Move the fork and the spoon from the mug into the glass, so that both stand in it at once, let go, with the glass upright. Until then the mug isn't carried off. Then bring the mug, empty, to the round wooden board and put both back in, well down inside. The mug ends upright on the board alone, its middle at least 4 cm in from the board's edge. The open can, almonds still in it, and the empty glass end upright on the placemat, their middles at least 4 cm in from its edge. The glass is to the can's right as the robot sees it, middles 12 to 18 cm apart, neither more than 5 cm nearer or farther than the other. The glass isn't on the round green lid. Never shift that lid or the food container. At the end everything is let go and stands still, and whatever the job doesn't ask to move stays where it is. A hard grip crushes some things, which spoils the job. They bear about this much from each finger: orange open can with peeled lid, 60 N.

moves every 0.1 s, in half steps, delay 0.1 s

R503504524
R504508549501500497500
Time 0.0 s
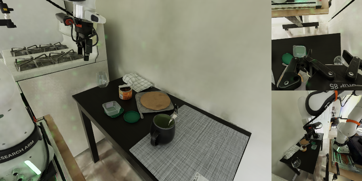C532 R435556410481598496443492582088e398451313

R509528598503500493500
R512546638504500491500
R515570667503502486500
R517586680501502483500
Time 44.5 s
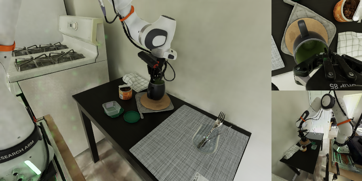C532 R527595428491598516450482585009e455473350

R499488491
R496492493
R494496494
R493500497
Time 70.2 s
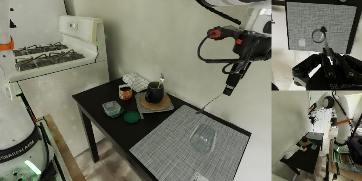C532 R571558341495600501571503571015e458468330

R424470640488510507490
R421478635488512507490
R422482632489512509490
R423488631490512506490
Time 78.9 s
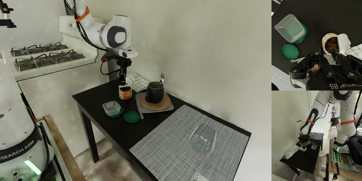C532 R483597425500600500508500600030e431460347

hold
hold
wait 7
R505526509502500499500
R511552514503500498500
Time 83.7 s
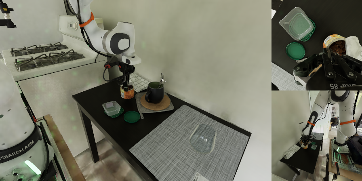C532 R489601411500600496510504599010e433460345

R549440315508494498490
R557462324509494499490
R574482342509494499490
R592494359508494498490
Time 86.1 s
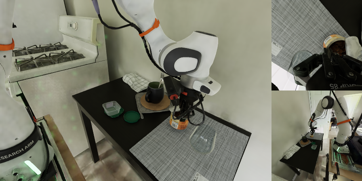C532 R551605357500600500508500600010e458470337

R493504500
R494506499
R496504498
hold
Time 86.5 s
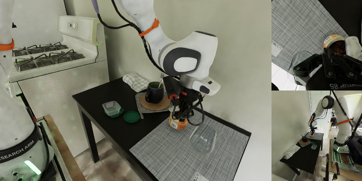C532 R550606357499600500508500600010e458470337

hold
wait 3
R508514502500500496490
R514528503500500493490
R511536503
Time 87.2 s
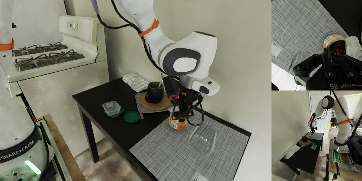C532 R550606357500600500508500600010e458470337

R504542502499500498490
R501536502
R501528502499500503490
R504520502499500503520
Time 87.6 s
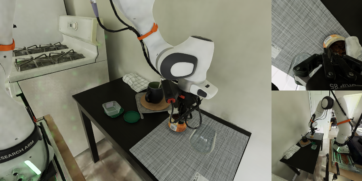C532 R549609356501600500508500600010e459471338

R507514503501500502520
R507512503500498500520
R507512503500498500510
R507512503
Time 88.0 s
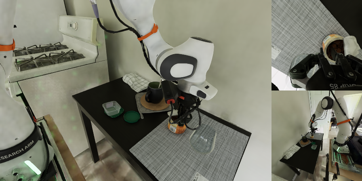C532 R549610356501600500509500600030e459471338

R507512503
R507512500
R507512500
R507508500
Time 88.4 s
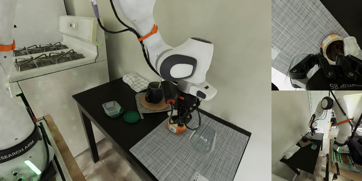C532 R549611356501600500508500600030e460471338

R507506500
R506502501
hold
hold
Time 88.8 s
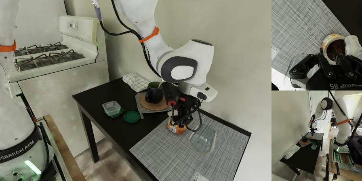C532 R550612357501600500508500600030e460472338

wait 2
R497498499
R497498499
R497498499
R497498499
R497498499
R497498499
R497498499
R497498499
R497498499
R489476497499500503500
R483456496499500506500
R475412490497500507500
R468376482497500507500
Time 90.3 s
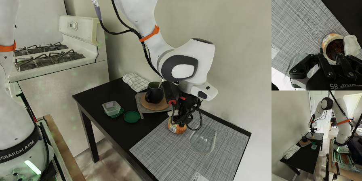C532 R550610357500600500508500600030e459471338

R463348471
R456336463
R463360466496502498540
R473390475497502495540
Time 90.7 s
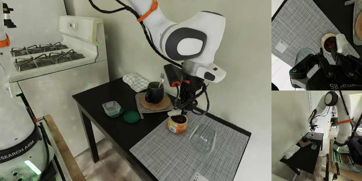C532 R548586355499600502507498600034e449463332

R479438480495504496540
R481474484493504500540
R482498485491504501535
R484506486491504501525
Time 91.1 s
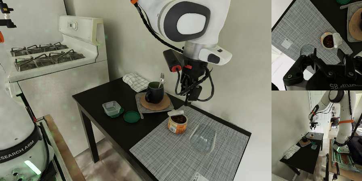C532 R547578354501600504506496600067e443459329

R487504487491504501515
R490502487493504500506
R494498490494504499500
R494498494
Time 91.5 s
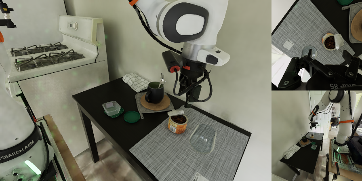C532 R546579353500600501508499600088e443459329

R498496497
R499496498
hold
hold
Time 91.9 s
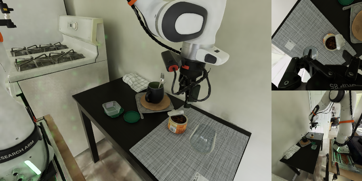C532 R545579353501600500508500600088e442458329

hold
hold
hold
hold
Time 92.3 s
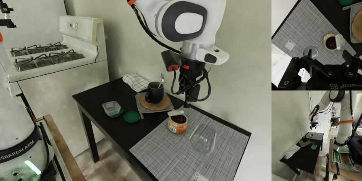C532 R545578352501600500509500600088e442458329

hold
hold
hold
hold
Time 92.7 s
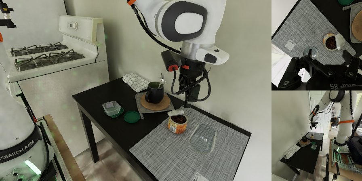C532 R545578352501600500509500600088e442458329

hold
hold
hold
hold
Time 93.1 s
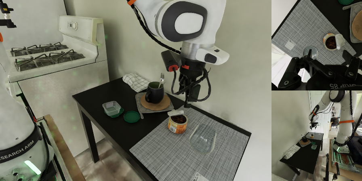C532 R545578352501600500509500600088e442458329

done
